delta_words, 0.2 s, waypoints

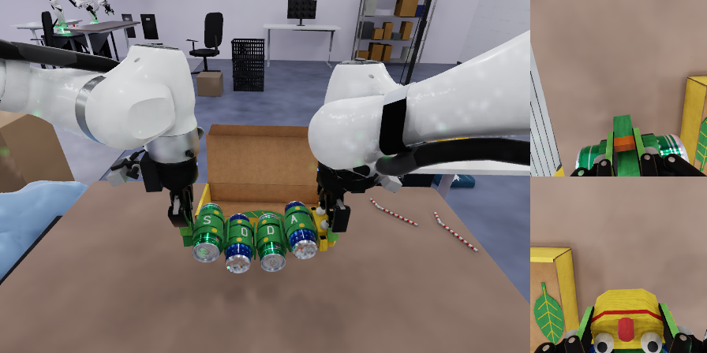R 144 442 493, 0 100 -1, 7 -1 -100, 75. L -156 420 465, 1 100 -1, -8 1 100, 24. Camera 595, 1 54 84, 100 -1 0

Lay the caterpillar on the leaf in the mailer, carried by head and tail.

R right 2 up 6 away 22 tipaway 1 cw 1 close 40 L left 3 up 7 away 28 tipaway 1 cw 1 close 24
